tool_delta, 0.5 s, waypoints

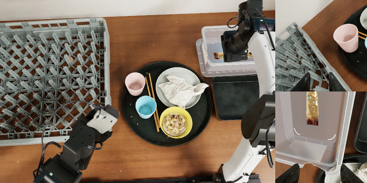R 318 723 439, 3 95 30, 10 29 -95, 48. L -113 676 211, 22 41 89, 79 45 -41, 23. Camera 885, 0 93 37, 100 0 0

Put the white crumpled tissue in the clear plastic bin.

R436562470497510501497 L500500500500500500499
